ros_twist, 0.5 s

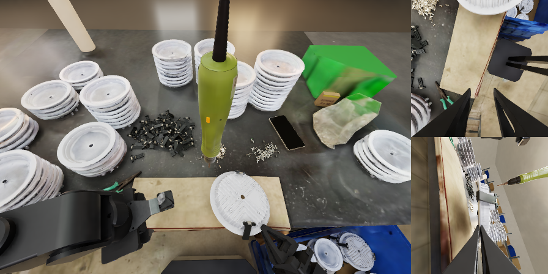R 337 -127 73, 79 61 3, 14 -23 96, 3. L 357 160 149, 7 -24 -97, -94 -33 1, 41. Camera 329 35 539, 54 -2 -84, -2 -100 1

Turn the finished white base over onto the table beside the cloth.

right_twist: {linear: {x: 0.001, y: -0.056, z: 0.009}, angular: {x: 0.26, y: 0.26, z: -0.08}}
right_gripper: {position: 0.000}
left_twist: {linear: {x: 0.064, y: 0.087, z: 0.011}, angular: {x: 0.00, y: 0.00, z: 0.25}}
left_gripper: {position: 0.042}
